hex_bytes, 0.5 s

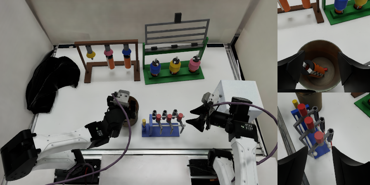R 206 765 350, -84 30 45, 48 3 88, 47. L -70 787 432, 24 21 95, 97 -1 -24, 68. Camera 954, -1 85 52, 100 2 0

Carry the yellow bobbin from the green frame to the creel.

916ACA84F5BD7B59794EF89D81A7627EE7F881A300
